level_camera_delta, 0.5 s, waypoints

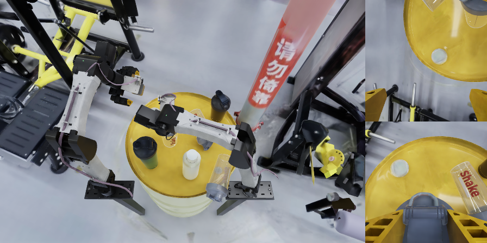R -60 767 449, 3 76 65, 100 -1 -3, 42. L -200 684 536, 43 86 28, -25 41 -88, 93. Camera 986, 0 87 49, 100 0 0

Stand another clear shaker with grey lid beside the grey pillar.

R499500501501500500495 L500500500500500500501
